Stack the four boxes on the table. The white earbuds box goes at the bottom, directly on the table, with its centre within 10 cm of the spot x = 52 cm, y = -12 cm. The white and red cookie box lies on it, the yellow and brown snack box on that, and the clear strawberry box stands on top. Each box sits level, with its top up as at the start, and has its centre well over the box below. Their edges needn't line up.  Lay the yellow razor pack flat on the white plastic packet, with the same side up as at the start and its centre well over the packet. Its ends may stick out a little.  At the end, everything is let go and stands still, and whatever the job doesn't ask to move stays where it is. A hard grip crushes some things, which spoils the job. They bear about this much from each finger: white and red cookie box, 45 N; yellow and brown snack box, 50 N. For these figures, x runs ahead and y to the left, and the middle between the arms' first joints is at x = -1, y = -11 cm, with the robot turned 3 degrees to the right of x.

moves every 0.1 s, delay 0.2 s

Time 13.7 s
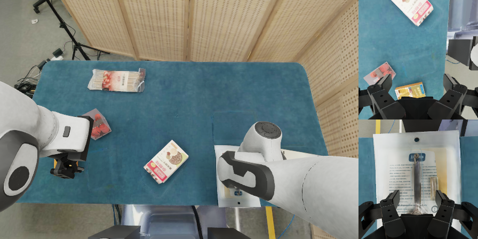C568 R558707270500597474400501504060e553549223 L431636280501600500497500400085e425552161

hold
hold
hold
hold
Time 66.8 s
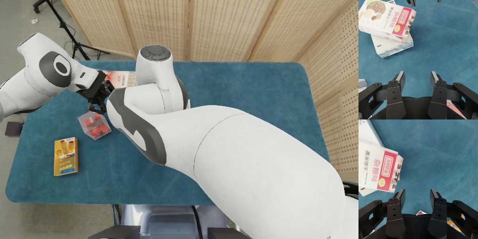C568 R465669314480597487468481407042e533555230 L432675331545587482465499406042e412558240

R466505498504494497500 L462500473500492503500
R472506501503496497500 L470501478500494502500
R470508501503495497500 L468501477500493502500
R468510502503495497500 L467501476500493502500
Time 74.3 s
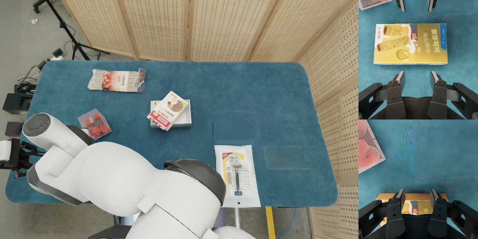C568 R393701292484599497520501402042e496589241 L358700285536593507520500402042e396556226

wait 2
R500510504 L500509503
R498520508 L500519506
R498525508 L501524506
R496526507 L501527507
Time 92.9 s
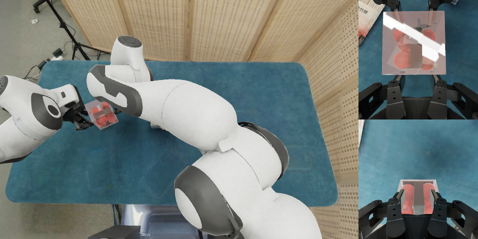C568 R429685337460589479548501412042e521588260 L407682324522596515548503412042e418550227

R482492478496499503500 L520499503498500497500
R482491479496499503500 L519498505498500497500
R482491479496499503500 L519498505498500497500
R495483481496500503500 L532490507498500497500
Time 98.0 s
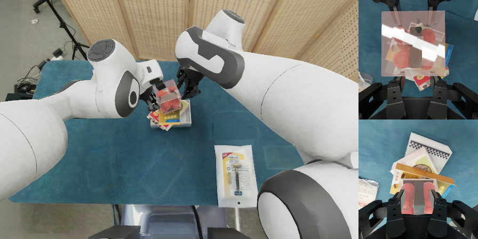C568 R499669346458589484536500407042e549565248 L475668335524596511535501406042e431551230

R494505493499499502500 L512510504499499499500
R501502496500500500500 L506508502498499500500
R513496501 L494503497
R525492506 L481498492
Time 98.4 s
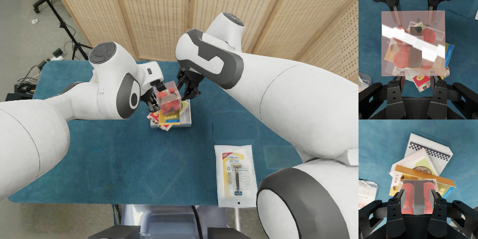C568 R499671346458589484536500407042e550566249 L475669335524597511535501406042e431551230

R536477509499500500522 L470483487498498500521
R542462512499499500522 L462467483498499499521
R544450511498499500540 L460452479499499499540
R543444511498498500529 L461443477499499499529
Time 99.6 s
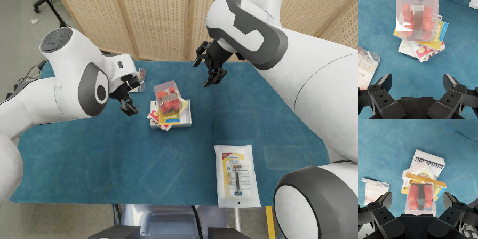C568 R516653354456589486534503406085e555564247 L457654329521597510536502407085e431546214

R502503492497498498500 L506499499499500497500
R503502494498498498500 L506499499499499497500
R503502496 L506499499499499497500
R502501498 L506499499499499497500
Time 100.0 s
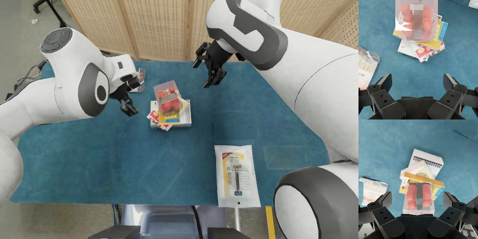C568 R516653352456588484536501407085e555564247 L457654329521597510536502407085e431546214

R502501499 L506499499499499497500
R502501499 L506499499499499497500
R503501499 L506499499499500497500
R502501499 L504499499
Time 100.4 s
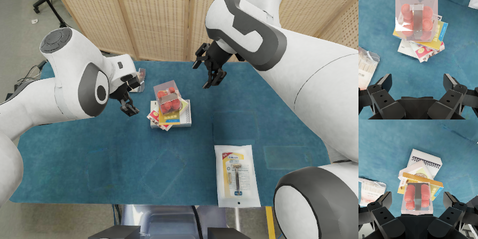C568 R516654352457589484536501407085e555564247 L458654329522597510537502407085e431546214

L502499499
hold
hold
hold
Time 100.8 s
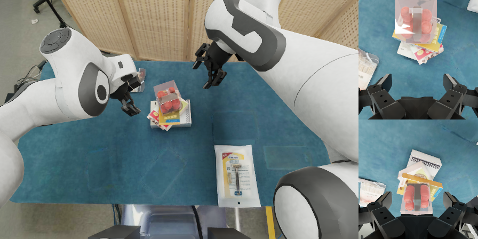C568 R516654352457589483537500407085e555564247 L458654329523597510537501407085e431546214

hold
hold
hold
hold
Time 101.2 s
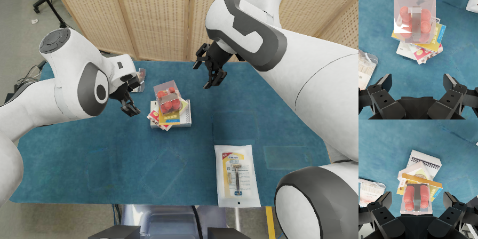C568 R517654352457589483537500407085e555564247 L458654329524597510536500407085e430546214

hold
hold
hold
hold
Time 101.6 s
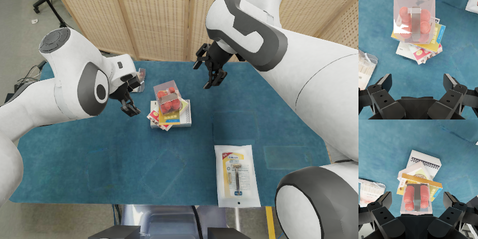C568 R517654352457589483536500407085e555564247 L459654329524597509536500407085e430546214

hold
hold
hold
hold
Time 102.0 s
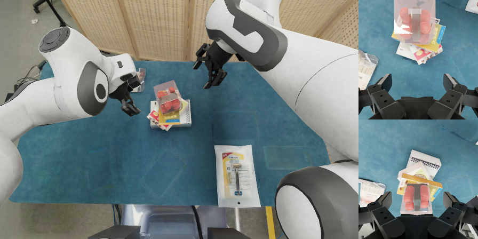C568 R517654352457589483536500407085e555564247 L459653329524597509536500407085e430546214

hold
hold
hold
hold
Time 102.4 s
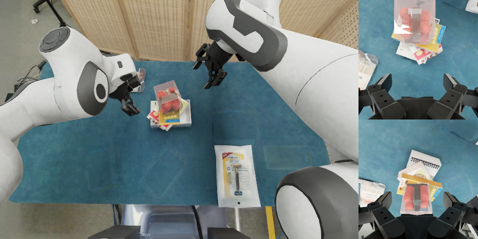C568 R517654352457589483536500407085e555564247 L459653329524597509536500407085e430546214

hold
hold
hold
hold
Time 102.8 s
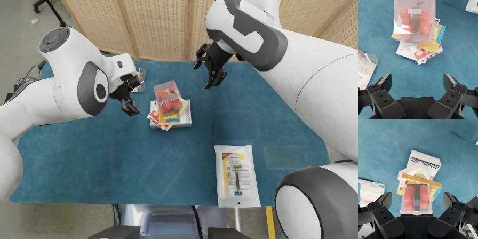C568 R517654352457589483536500407085e555564247 L459653329524597509536500407085e430546214

done
